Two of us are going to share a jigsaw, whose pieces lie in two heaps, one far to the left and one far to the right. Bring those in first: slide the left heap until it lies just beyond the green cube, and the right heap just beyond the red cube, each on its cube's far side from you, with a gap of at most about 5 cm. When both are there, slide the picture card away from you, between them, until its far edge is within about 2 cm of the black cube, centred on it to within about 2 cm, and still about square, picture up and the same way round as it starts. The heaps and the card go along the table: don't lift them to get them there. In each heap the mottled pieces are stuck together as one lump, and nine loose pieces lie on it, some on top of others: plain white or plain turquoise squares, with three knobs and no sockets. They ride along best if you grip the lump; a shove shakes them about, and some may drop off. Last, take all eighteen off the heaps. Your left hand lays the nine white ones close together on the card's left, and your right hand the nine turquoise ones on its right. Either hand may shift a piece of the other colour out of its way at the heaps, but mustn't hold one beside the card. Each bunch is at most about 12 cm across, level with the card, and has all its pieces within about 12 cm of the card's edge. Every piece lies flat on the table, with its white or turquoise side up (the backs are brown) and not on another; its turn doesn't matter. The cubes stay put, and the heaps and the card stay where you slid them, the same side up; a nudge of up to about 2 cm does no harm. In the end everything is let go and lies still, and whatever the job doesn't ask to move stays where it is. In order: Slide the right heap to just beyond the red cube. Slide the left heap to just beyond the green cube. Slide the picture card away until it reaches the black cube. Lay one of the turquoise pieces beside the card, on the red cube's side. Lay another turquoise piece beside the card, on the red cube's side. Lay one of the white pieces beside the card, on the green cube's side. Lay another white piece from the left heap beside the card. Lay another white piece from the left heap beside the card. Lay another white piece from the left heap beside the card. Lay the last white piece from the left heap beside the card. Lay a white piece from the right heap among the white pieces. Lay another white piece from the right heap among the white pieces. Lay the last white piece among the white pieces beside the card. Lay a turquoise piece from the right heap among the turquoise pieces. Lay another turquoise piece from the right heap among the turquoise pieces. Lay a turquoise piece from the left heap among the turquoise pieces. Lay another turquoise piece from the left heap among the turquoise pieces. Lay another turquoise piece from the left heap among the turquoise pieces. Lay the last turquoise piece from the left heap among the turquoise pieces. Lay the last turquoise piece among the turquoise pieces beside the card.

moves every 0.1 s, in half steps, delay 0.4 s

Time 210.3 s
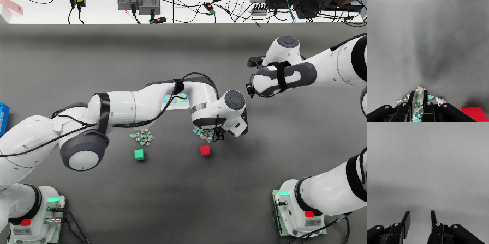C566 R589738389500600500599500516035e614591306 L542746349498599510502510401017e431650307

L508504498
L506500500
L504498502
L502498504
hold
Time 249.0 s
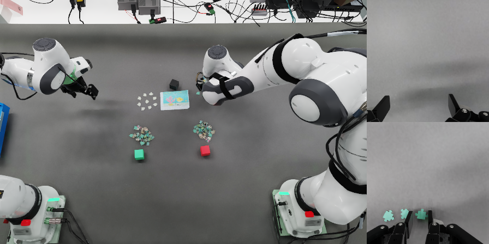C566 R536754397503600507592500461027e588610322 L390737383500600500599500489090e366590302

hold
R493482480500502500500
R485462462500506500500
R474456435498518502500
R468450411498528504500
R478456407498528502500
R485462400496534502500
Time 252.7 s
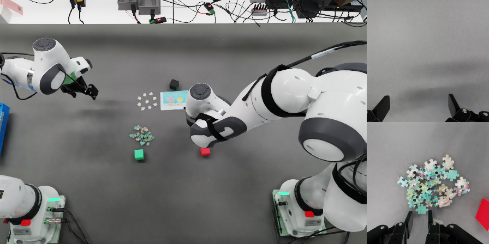C566 R516753349500600500542500409027e581602302 L390737383500600500599500489090e366590302

R504496498
hold
hold
hold
hold
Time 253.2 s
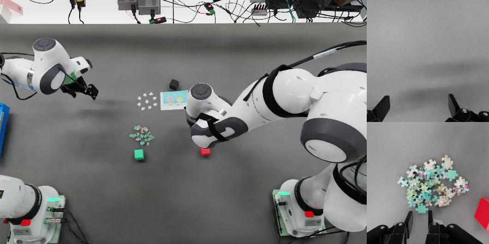C566 R516752349499600501541501409027e582601302 L390737383500600500599500489090e366590302

hold
R500506502
R500510502
R500514502
R500516502
R500516502
R498518504
R496518504
R496518504
R496518506
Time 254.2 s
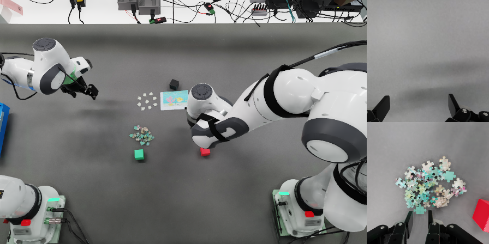C566 R517752349499600500541500409027e582601302 L390737383500600500599500489090e366590302

R494520506
R494518506
R494518506
R494518506
R494518506
R492516506
R492512506
R492506506
R492500506
R492500506
R494500504
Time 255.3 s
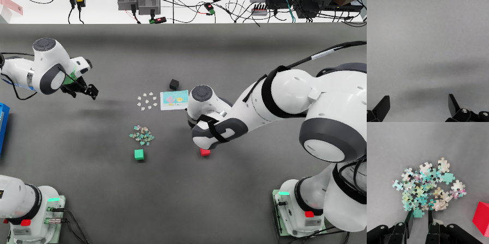C566 R517755348500600500541500409027e581602302 L390737383500600500599500489090e366590302

hold
hold
hold
R502498498
R502498498
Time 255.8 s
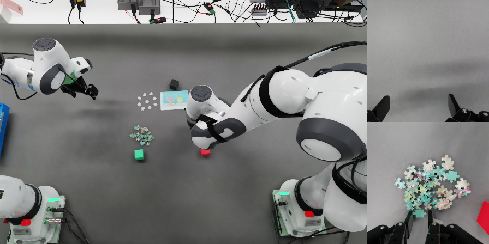C566 R516755349499600501541501409027e580603303 L390737383500600500599500489090e366590302

R502498498
R502498498
R502498498
R504498498
R504498498
hold
R504500498
R504500498500500500492
R504500498500500500492
R504500498500500500492
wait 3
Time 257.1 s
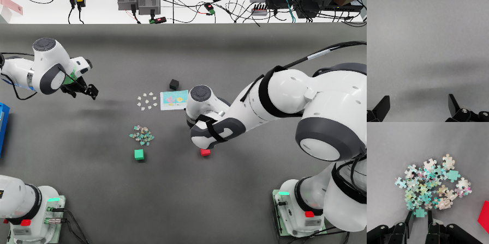C566 R516755349499600501542501409023e580603303 L390737383500600500599500489090e366590302

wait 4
R502494498
R502488498
R502488498
R502488498
R502488498
R502488498
R502488498
R502490500
R500494500
hold
hold
hold
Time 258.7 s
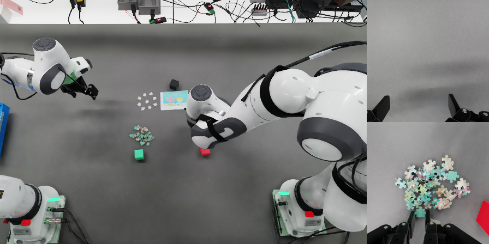C566 R516754349499600500542501409020e581602303 L390737383500600500599500489090e366590302

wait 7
R496494500
R494484498
R490474498
R488462496
R478454491
R472450489
R474460491
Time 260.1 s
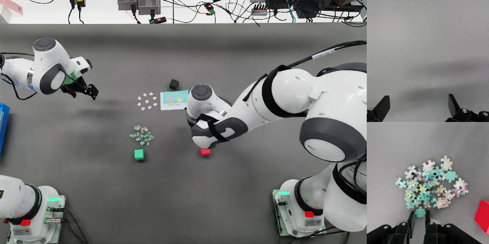C566 R516753349499600500542501409020e582602302 L390737383500600500599500489090e366590302

R480472493
R488484498
R492492502
R492494502
R492494502
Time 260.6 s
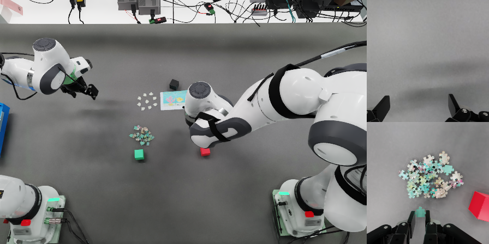C566 R514747347499600500543501410020e584599300 L390737383500600500599500489090e366590302

R492494502
R494496502
R496496504
hold
hold
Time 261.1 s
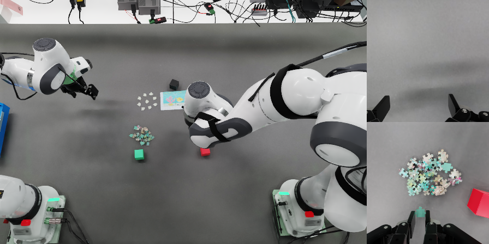C566 R513746347499600500542501409020e584599299 L390737383500600500599500489090e366590302

hold
hold
hold
hold
R501502528500492500500
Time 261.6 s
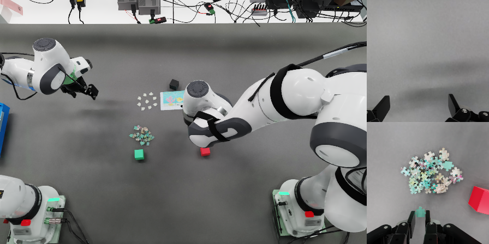C566 R513746348499600501542501409020e584599300 L390737383500600500599500489090e366590302

R504502558500484500500
R504502578500470500500
R504506590498460500500
R502512588498454500500
R498518580498452500500
R492520570498452500500
R488522564498450500500
R488520562496450500500
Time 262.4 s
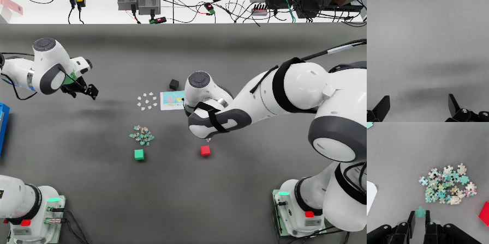C566 R515743359500600501556501417020e585600303 L390737383500600500599500489090e366590302

R488518564496450500500
R490518570496450500500
R490520574496450502500
R490522584496456502500
R490526592496460502500
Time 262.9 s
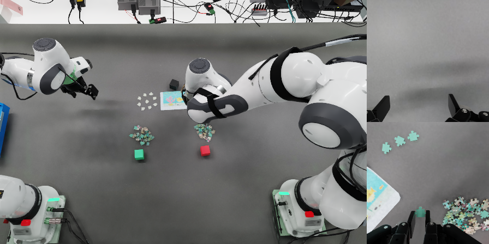C566 R516744370501600502576500435020e584603309 L390737383500600500599500489090e366590302

R488526580496470502500
R486534576496480504500
R486542574496488504500
R485544552496492504500
R485544534496494504500
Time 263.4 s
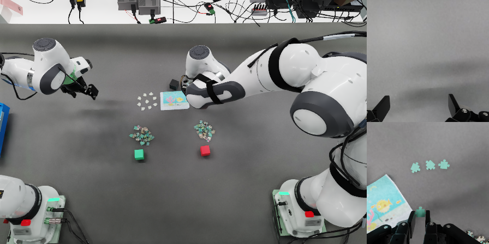C566 R517745385502600501590499457020e584608316 L390737383500600500599500489090e366590302

R484540516496494504500
R484532504496494504500
R484526502498496504500
R486522504498496504500
R486520504498496504500
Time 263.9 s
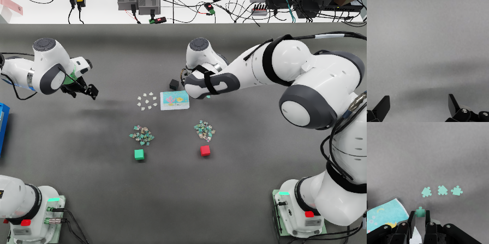C566 R518750395502600501592498461020e582614323 L390737383500600500599500489090e366590302

R486520506498496504500
R486520504498496504500
R488520504498496504500
R488520504498496504500
R488520504498496504500
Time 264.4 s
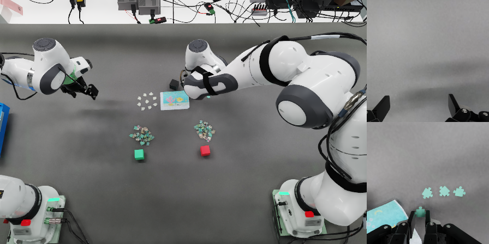C566 R517751395502600500592498462020e582616323 L390737383500600500599500489090e366590302

R486518504498496506509
R486518506500496506509
R486516506500496506509
R486516506500496506500
R488516506500496504500
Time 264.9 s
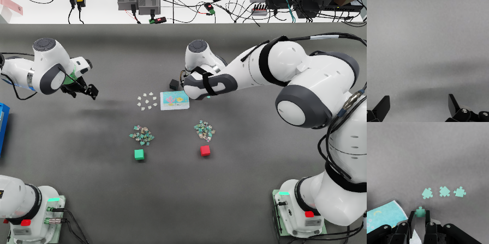C566 R517752395502600500592498462020e581616324 L390737383500600500599500489090e366590302

R492512506
R496508504
R498502502
hold
R500496498
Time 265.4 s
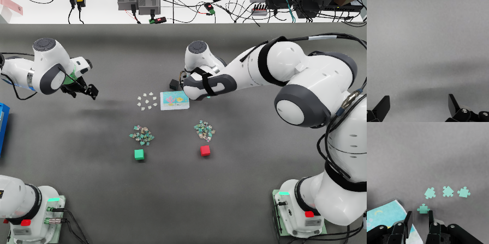C566 R516754395501600500593499463029e581617325 L390737383500600500599500489090e366590302

R485478480
R469462463
R452458443500494498500
R444456428502488496500
R444460418502486494500
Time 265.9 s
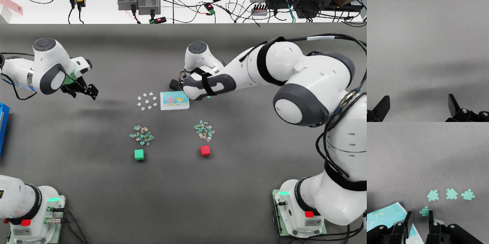C566 R515754396500600500593500463029e581618325 L390737383500600500599500489090e366590302

R446468415502482490495
R452474417502478490495
R454478421502476488495
R454480423504474488500
R452482425504472488500
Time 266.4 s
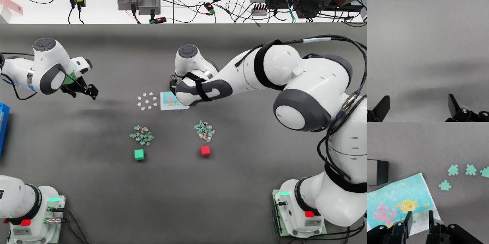C566 R503750387499600501596502472029e578617321 L390737383500600500599500489090e366590302

R456484433504474488500
R454486433504472488500
R452490435504468488500
R456494441502470488500
R452500441502470488500
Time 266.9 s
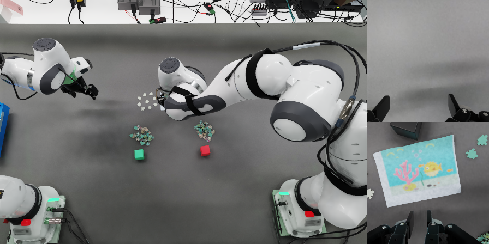C566 R491748372502600504600498490024e574616316 L390737383500600500599500489090e366590302

R448504441502470488500
R448506443502470488500
R444508438502470488500
R442508436502472486500
R438508434502472486500
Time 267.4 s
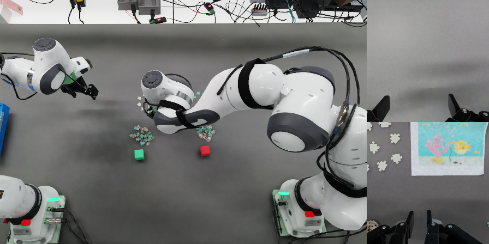C566 R480745359505600507599494512024e569617310 L390737383500600500599500489090e366590302

R438510436502476488500
R444510442502480490500
R453512453502486492500
R463510463502488492500
R473508473502490492500
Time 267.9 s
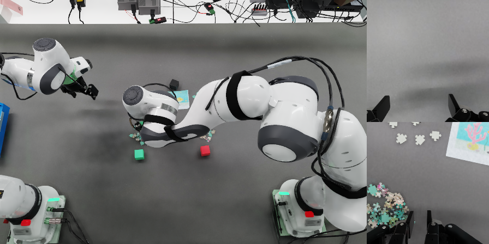C566 R469746347509599509595489528024e563622307 L390737383500600500599500489090e366590302

R479508477502494494500
R482508482502496494500
R488510482
R490510482
R490510482
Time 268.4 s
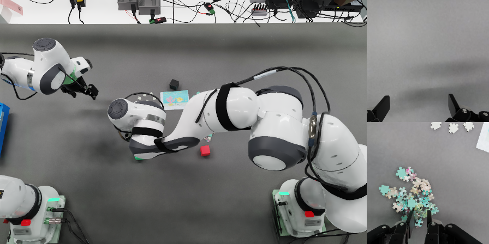C566 R460748339510599511592487537024e558627304 L390737383500600500599500489090e366590302

R490508482
R490506484
R494504486
R498502490
R502502492
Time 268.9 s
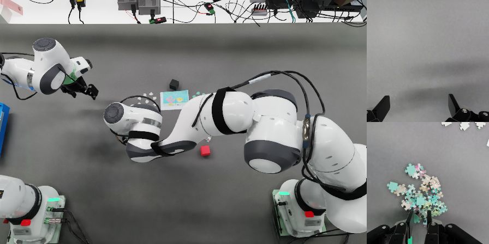C566 R458749337510599511592487538024e556630303 L390737384500600500599500489090e366590302

R504500494
R504500492
R502500494
R500500496
hold
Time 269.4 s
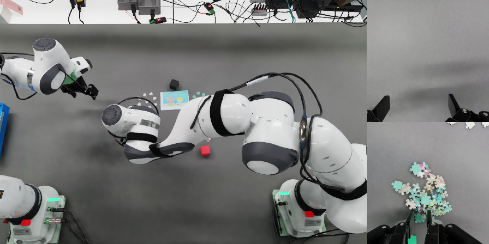C566 R457750335510599511591486538024e555631302 L390737384500600500599500489090e366590302

hold
R502502504
R502500504
hold
hold
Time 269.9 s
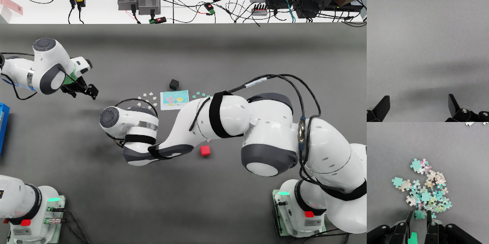C566 R457750334512599512591485538024e555632302 L390737384500600500599500489090e366590302

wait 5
R500504498498510504500
R498510494496518508500
R496512494496518508500
R498514492494512508500
R500516490494506506500
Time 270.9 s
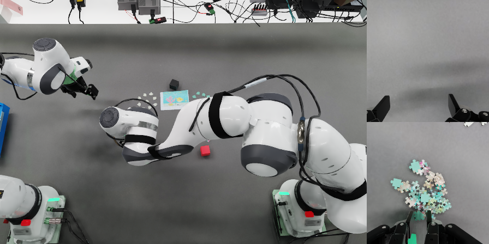C566 R457750335512599512591484537024e554632302 L390737384500600500599500489090e366590302

R502516490494504504500
R504514490494504504500
R502514490494502504500
R502512490494502504500
R502510490494502504500
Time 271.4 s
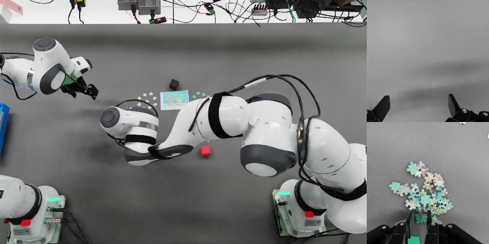C566 R456751335511599512594485531024e554633302 L390737384500600500599500489090e366590302

R502508490494502504500
R500508490494502504500
R500508490494502504500
R502506492494502504500
R504504494
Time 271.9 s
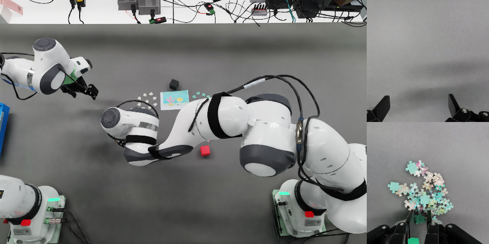C566 R457752335512599512594485530024e554633302 L390737384500600500599500489090e366590302

R506502496
R506498498
R504496498
R504496498
R504496498
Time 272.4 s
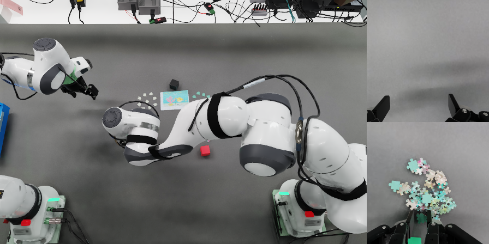C566 R456753334510599510595488529024e554633302 L390737384500600500599500489090e366590302

R504496498
R504496498
R502496498
R500496498
R498496498
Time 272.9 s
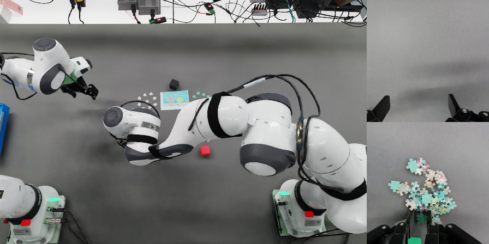C566 R456753334509599510595488529024e554633302 L390737384500600500599500489090e366590302

R498498498
hold
hold
R500502500
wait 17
R500500500500500500492
R498500500500500500492
R498500500500500500493
hold
hold
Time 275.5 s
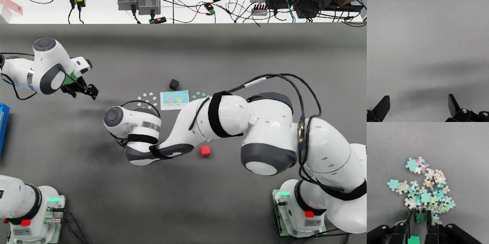C566 R457753334510599509595488530023e555632302 L390737384500600500599500489090e366590302

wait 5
R498492500
R498484500
R496454500
R496426500
R502418486
R511424468
R515448470
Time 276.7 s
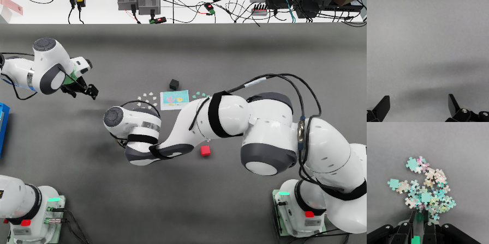C566 R457753334509599509595488530016e555632302 L390737384500600500599500489090e366590302

R521474477
R522490487
R522496493
R518496494
R516494496
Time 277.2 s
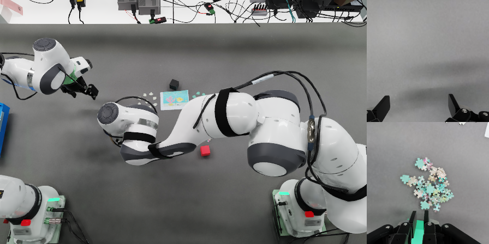C566 R455741331508599509595490531016e557627301 L390737384500600500599500489090e366590302

R514492498
R510490498
R508492500
R504496502
hold
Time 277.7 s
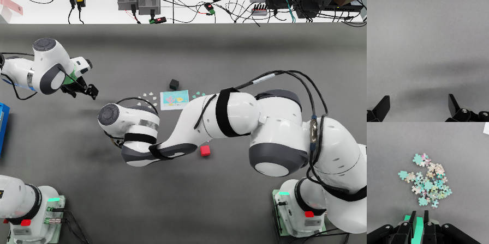C566 R456742330509599509595489531016e557626300 L390737384500600500599500489090e366590302

hold
R498504500
R496504500
R496502500
R496502500
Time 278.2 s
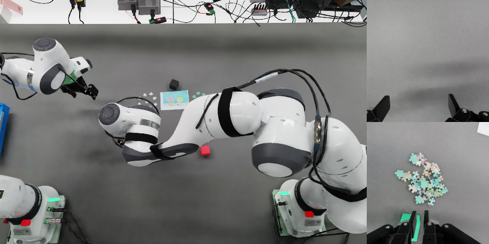C566 R458740330510599509595488530016e558624300 L390737384500600500599500489090e366590302

R496502502
R496502502
R496502502
R496502500
R485506524498492500500
R475512547496484502500
R464520573492472502507
R456526589488466504507
R460526575488472502507
R458530563488474504500
R459530549490476504500
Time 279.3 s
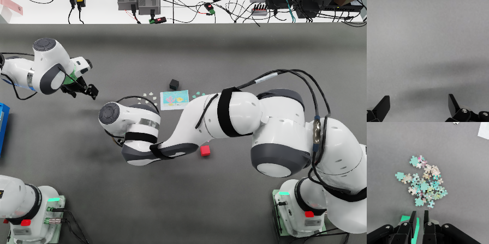C566 R457741332509599510594488533016e558626301 L390737384500600500599500489090e366590302

R459526539490476504500
R463522535492480504500
R469518529492484504500
R473518523492488504500
R479518519494490504500
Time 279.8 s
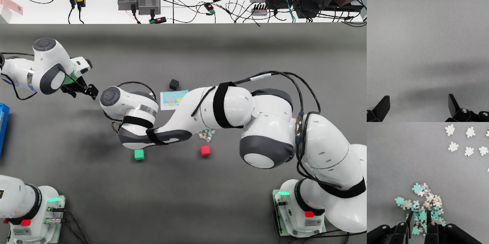C566 R453745345508599507587490548023e555635307 L390737384500600500599500489090e366590302

R482518518494492502500
R484518516494492502500
R484518516494494502500
R484520516494494504500
R486516514494494504500
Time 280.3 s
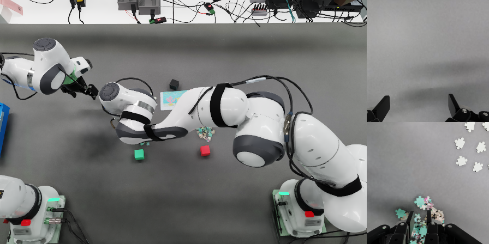C566 R450748350506600506583492554023e553642309 L390737384500600500599500489090e366590302

R488512510494496504500
R488506508496496504500
R488502506496496504500
R488502504496496504500
R488502504496496502500
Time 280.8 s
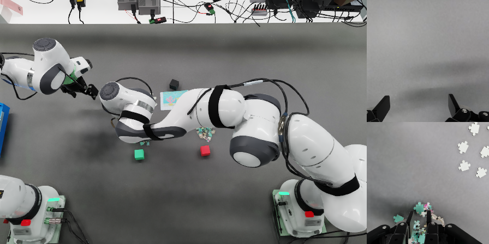C566 R449751351507600505583492556023e553646309 L390737384500600500599500489090e366590302

R490502506
R494504506
R496504504
hold
hold
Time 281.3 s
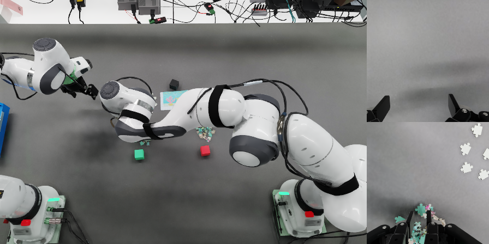C566 R448751352506600504582493557023e553647310 L390737384500600500599500489090e366590302

hold
R502496500
R502496500
R504498500
hold
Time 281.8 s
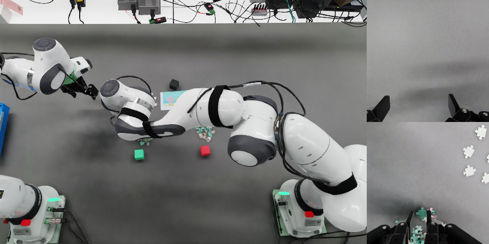C566 R447751352505600503582494557023e552650311 L390737384500600500599500489090e366590302

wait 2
R504498502
R504498502
R504498502
R504498502
R502504504504500498500
R500510504506500494500
R500510504504500494500
R496512504
R490514506
R490516508
R490518510
